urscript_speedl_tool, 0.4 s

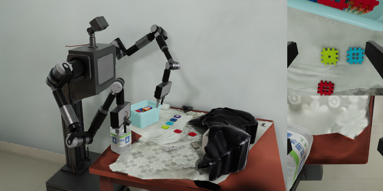R -117 702 1312, 1 100 1, -36 1 -93, 82. L 111 718 1780, -18 98 11, 50 -1 87, 65. Camera 881, 0 34 94, 100 0 0

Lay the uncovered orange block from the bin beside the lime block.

speedl(in_tool([0.000, 0.000, 0.000, 0.00, 0.00, 0.00]), a=5) # right
rq_move(1) # right
speedl(in_tool([0.013, -0.005, -0.004, 0.01, -0.02, 0.04]), a=5) # left
rq_move(52) # left
